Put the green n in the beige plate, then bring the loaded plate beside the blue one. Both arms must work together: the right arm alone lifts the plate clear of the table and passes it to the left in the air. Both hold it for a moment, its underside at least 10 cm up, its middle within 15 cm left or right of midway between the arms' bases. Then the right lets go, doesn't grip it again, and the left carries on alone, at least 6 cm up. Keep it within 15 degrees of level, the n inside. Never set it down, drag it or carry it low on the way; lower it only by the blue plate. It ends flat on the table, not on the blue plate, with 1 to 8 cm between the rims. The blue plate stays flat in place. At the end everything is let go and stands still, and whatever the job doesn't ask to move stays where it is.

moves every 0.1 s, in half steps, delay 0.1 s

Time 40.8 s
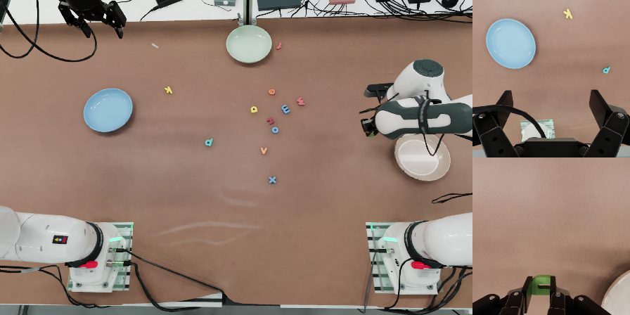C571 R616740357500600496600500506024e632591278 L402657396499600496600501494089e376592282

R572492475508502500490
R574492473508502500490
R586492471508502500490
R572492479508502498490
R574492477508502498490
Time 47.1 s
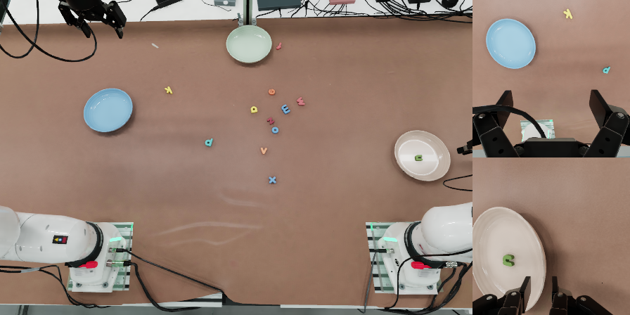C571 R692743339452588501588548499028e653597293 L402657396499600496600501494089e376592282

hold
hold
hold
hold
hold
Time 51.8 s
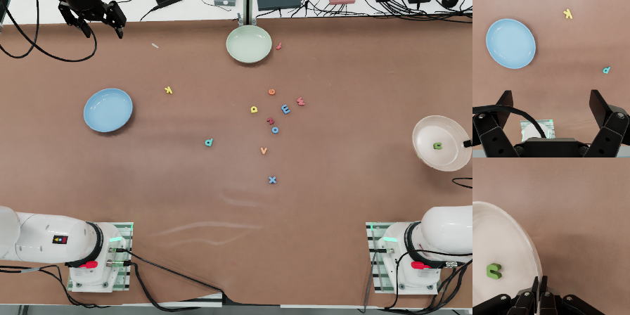C571 R686729340452588504588548500005e650592277 L402657396499600496600501494089e376592282

R504500492492500500495
R506500494494500500495
R506500498
R506498500
R508500502
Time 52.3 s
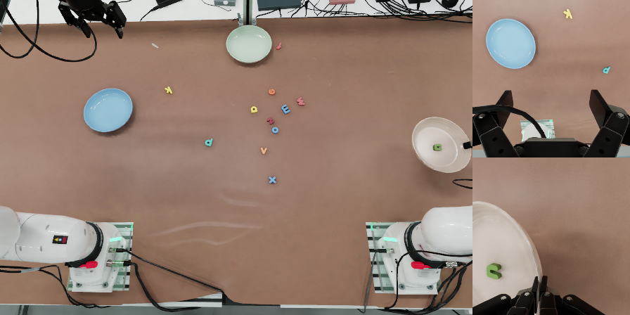C571 R686729339452588502588548499005e650592277 L402657396499600496600501494089e376592282

R506500504
R506502502
R504504502
R502504500
R502506500
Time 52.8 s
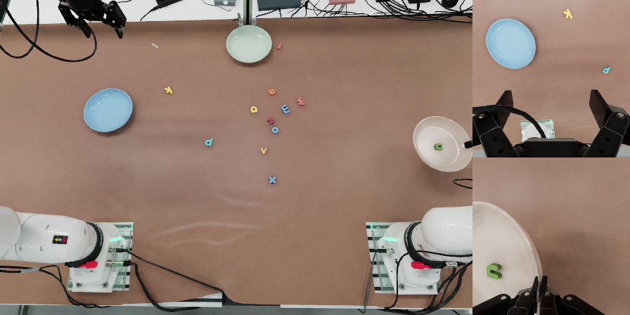C571 R687728340452588502588548498005e650592277 L402657396499600496600501494089e376592282

R502504500
hold
hold
hold
hold
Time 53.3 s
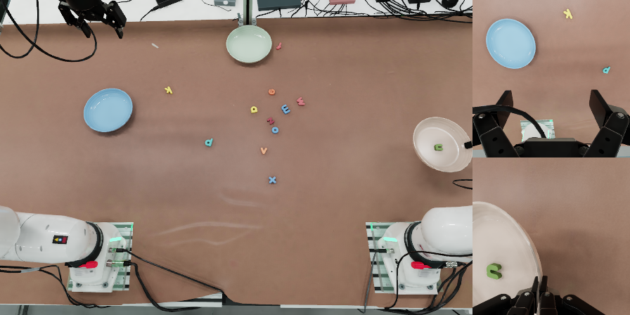C571 R687729339452588501588548498005e650592278 L402657396499600496600501494089e376592282

hold
R472498504 L510506496500500498460
R446496509 L520512492500500496460
R420494513 L532520486500500494460
R398490513 L542526483500498490467
R388486514 L548528477500498488482
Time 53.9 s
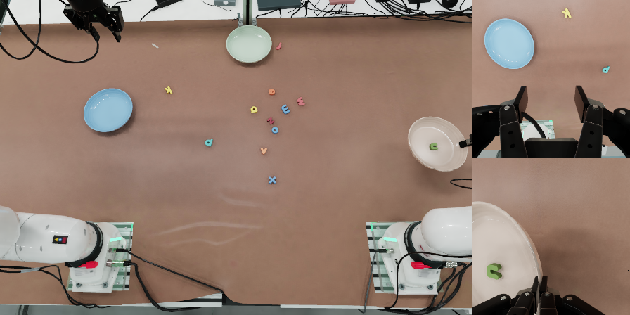C571 R682730341451587498587549498005e649592278 L403659395499600496600500493054e377592282

R416484509508504496495 L538520479502496490492
R416482507510504496495 L540518475502496490500
R414482507510504496495 L544518471502496490500
R402482509508504496495 L550520465502494488500
R418486507508504496495 L540514467502494490500
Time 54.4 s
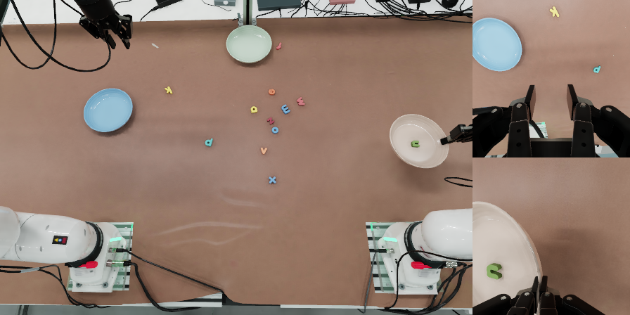C571 R666729343452587497587548498005e646591272 L410664394504600495600495493040e377592282

R414486509508504496495 L540516467502494490500
R412486509510506496495 L542516465502496488500
R402484513510506496495 L551520463502496488500
R418486511510506498495 L540516467502496490500
R414484511510506498495 L540516467502494490500
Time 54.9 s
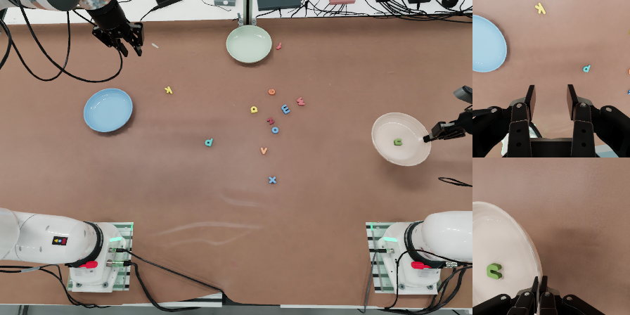C571 R652728345454588495589546499005e644590267 L418668391510599495599490493040e377591279

R412484511510508500495 L542516467502494488500
R402484513510508500495 L548520465502494488500
R420486509510508498495 L538514467502494490500
R418486509510506498495 L540516467502494490500
R414486509510508498495 L542516465502494488500
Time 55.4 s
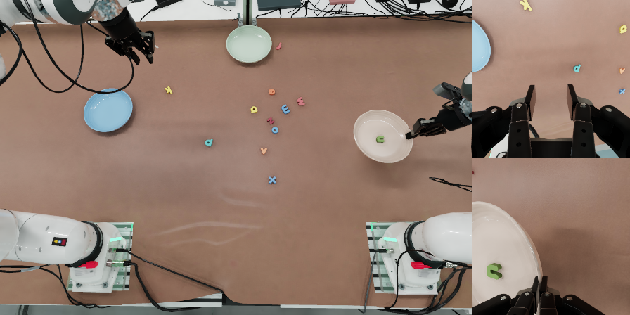C571 R637727348454589496589546499005e642590263 L425673388515599495599485494040e378591278

R404484511508508500495 L549518463502494488500
R424486507508506500495 L538514467502494490500
R422486507508506500495 L538514467502494490500
R420486509510508500495 L540514467502494488500
R408486509510508498495 L546518465502494488500
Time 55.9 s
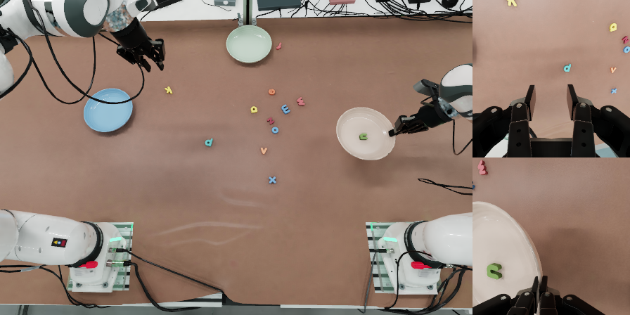C571 R622726350455589496589545499005e640589263 L432677385520598496598480495040e378591276

R428488505508506498495 L536512468502496490500
R426486505508506498495 L538514467502496490500
R424486507508508500495 L540514467502494488500
R414484511508508500495 L546518465502494488500
R432486509508508500495 L536512466502494490500
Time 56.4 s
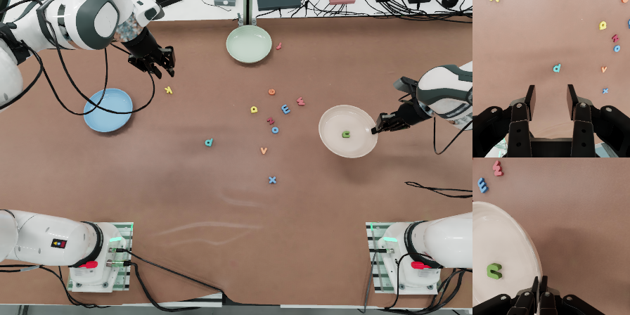C571 R607725352455589496590545499005e639589263 L440682382525597496597474495040e379591275

R430488511508506498495 L536512466502496490500
R426488515508506500495 L538512467502494490500
R414486521506508500495 L544516465502494488500
R432490519506506500495 L534512468502496490500
R430494521506506498495 L536514468502496490500
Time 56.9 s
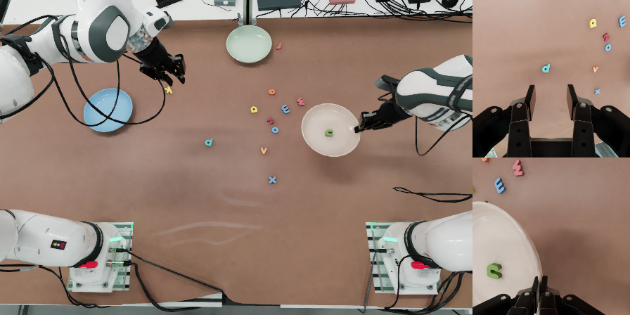C571 R593723353456590497590544500005e637589263 L447686378530595497595470496040e380591275

R426498525504506498495 L538514469502496488500
R416500529504508498495 L544516467502496488500
R432502525504508498495 L534512470502496490500
R428504527504506498495 L534514470502498490500
R426504527504506500495 L538516471502498488500
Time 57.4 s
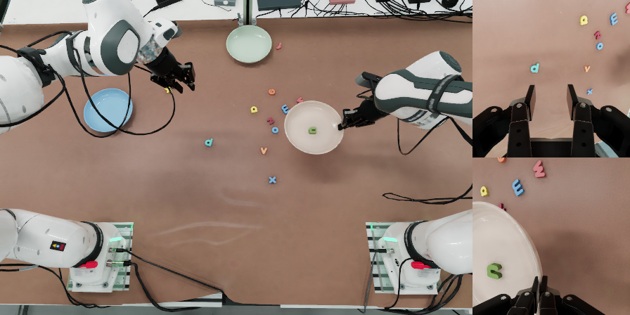C571 R579721354457590498590543500005e634589266 L454691375535594497594465497040e380591274

R414500531504506500495 L544520469502498486500
R432500527504506500495 L534516474502498490500
R428500527504508500495 L536518474502498490500
R424500529504508500495 L540520477502498490500
R412498529504508500495 L546524475500498488500
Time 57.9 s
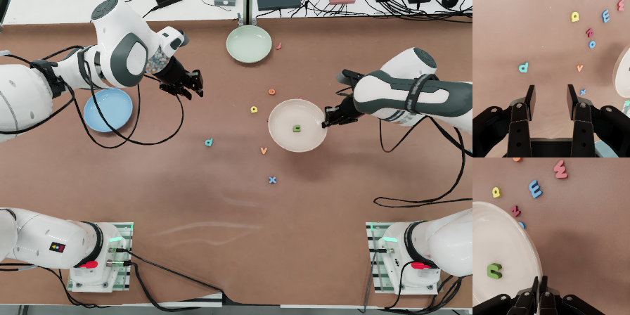C571 R565721357458591498591542500005e629590271 L461694371540592498592460498040e381591274

R430500525504506500495 L538522481500500490500
R426500527504506500495 L538528483500500490500
R424500529504506500495 L540534487500500490500
R416498533504506498495 L546540487500498490500
R434500529504504498495 L538532489500498492500
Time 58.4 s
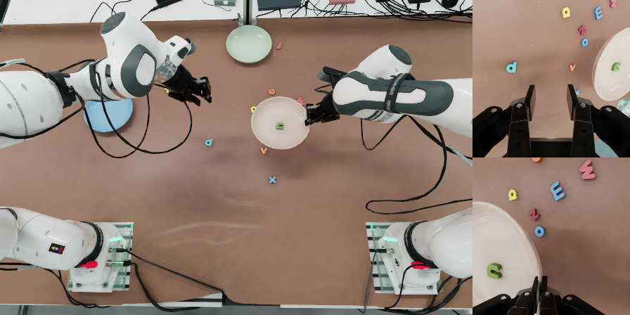C571 R550720359457590497591543499005e625591277 L467698368544590499590456498040e382591275

R430500529506504498495 L538538489500500494500
R426500531506504498495 L538540491500500494500
R418498531506504498495 L540544491500500492500
R436500527506504498495 L532536492500500494500
R444500527506504500495 L532542494
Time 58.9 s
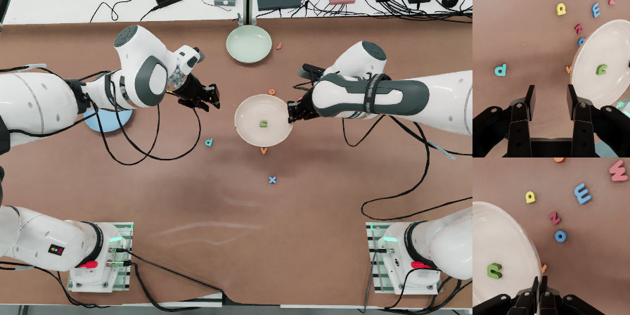C571 R536719361459591497591541499005e620593283 L473705366546589499589454498040e385592279

R454500527506506500495 L530544496
R462498525506506500495 L532540498
R474498522506504500495 L532538498
R484498520506504500495 L530532498
R494498518506504500495 L528524500
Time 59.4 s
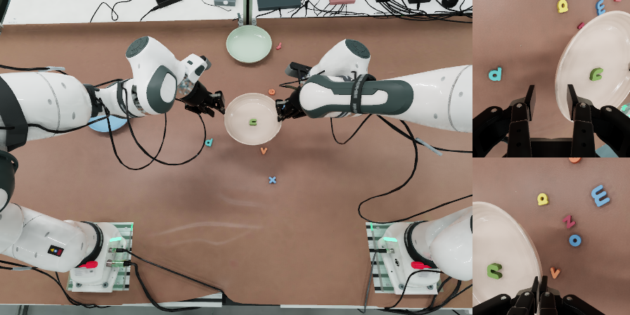C571 R528719362459591497591541499005e616595286 L477713365546589499589454498040e387594284

R498498516506504500495 L526518502
R498498514506504500495 L526516504
R498498514506504500495 L524514504
R498498512 L526514502
R500500508 L526514502
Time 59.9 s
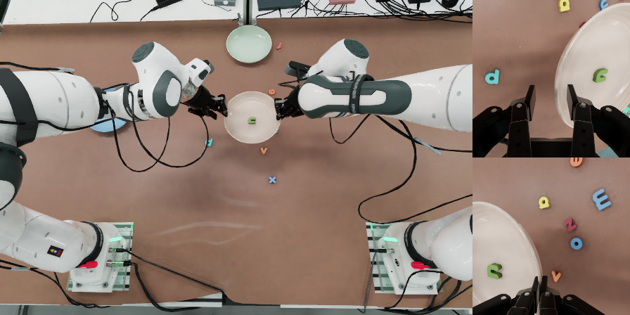C571 R528719364459591499591541499005e616595287 L479717365546589499589454498040e389595287

R502500504 L526512502
R504500502 L522508504
R504500502 L520504504
R504500500 L518500504
L516498502
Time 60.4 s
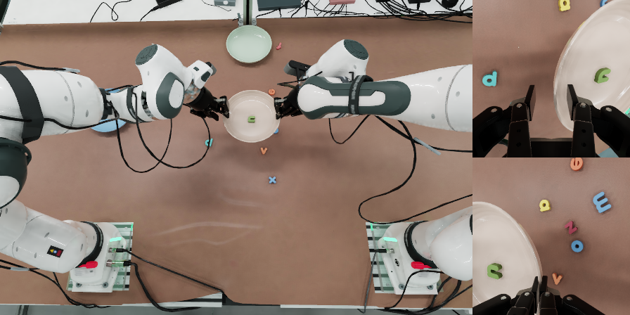C571 R527719365459591501591541499005e616595287 L480719365546589499589454498040e390596289

L516498502
L514500502
L510500502
L504502502
hold
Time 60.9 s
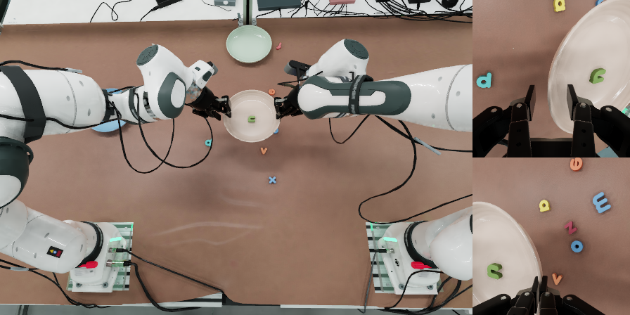C571 R527719365459591501591541498005e616595287 L482719365548588499588452498040e390596289

hold
hold
hold
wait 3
L498498500500500500460
L498498498500500500460
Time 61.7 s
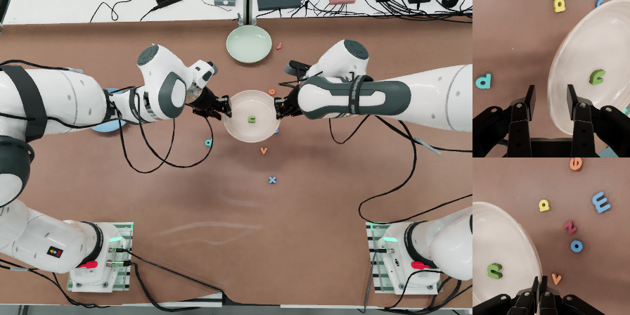C571 R527719364459591500591541498005e616595287 L482719366548588499588452498040e390596290

L500498498500500500461
L500498498500500500475
L500498498500500500491
L502496498500500500495
L502496498500500500495
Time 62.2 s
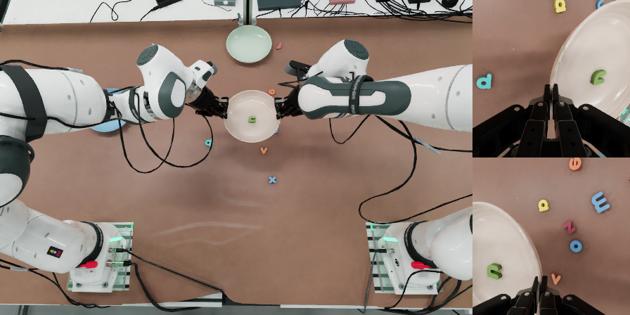C571 R528719365459591501591541498005e616595287 L482719366548588499588452498006e390596290

L502496498500500500495
L502496498
L502496498
L502496498
L502496498
L500496498
L502496498
L500496498
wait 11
R498502498498500500535
R498502498498500500535
R498502498498500500534
R500502500498500500519 L496502500
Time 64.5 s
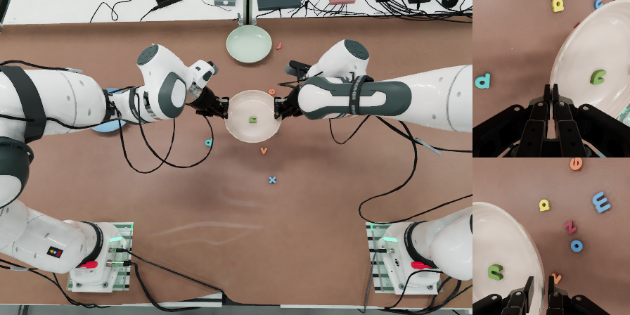C571 R527719364459591501591541499027e616595287 L483718365548588499588452498005e390596289

R504502504498502500506 L492506504
R504502504 L492506504
R504502504 L492506504
R504502504 L492506504
R504502506 L492506504
R504502506 L494506502
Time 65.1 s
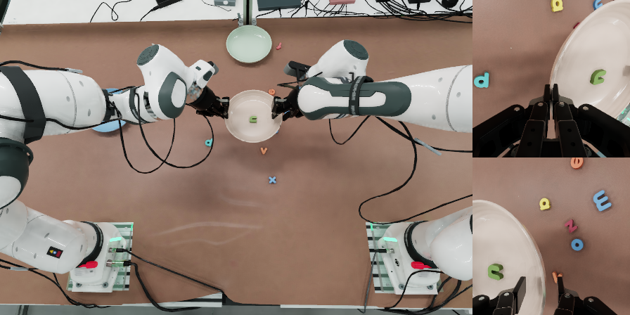C571 R527719364459591500591541499040e616595287 L482718365548588499588452498005e390596289

R502500504 L496506502
L498504500
R506480500
R514460500
R528434500500500500540 L484502500
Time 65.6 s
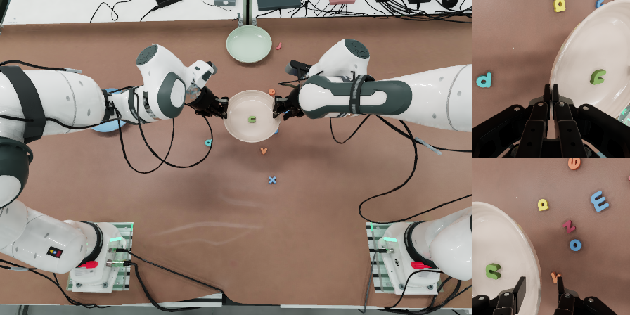C571 R528718364459591500591541498040e617595286 L482718365548588499588452499006e390596289

R542412499502500500540 L466502498
R548408497504498500540 L454502497
R558412495504498498532 L432498493
R568422491504498496519 L416492489
R576432489504500494506 L404488485
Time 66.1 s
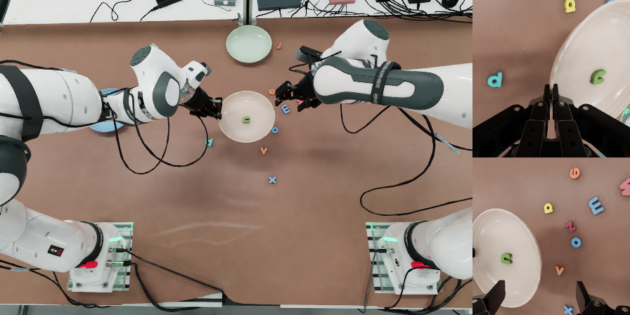C571 R533704366457590499590543497086e622592279 L475721366547588498588453500006e388596288

R580438487504500494500 L396486483
R578442487504500494500 L394484481
R578442485 L396486481
R558462487 L426486483
R548472487 L428486485
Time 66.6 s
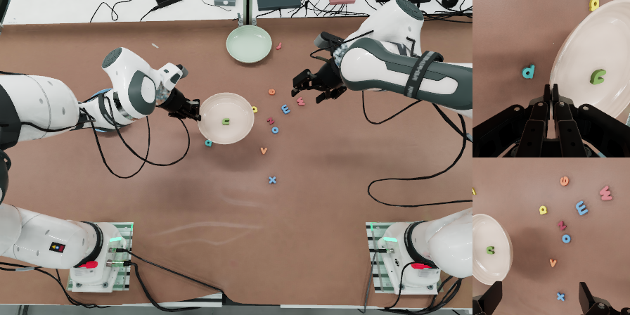C571 R544692366457590499590543497089e629590270 L457721365547588498588453500006e384593282

R540480489504498496500 L424488485
R540482491504498496500 L412488485
R534488492504498496500 L430488487
R528494492504496496500 L428486487
R522500492504496494500 L424486487
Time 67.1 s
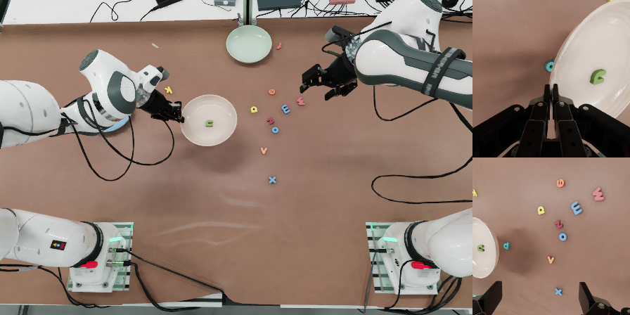C571 R549687365457590499590543496089e631589266 L443721363547588498588453500006e380591277

R520504492504496494500 L414486485
R518504494504496494500 L432486487
R518502494504496496500 L428486487
R514500494 L424488487
R510500494 L410488487
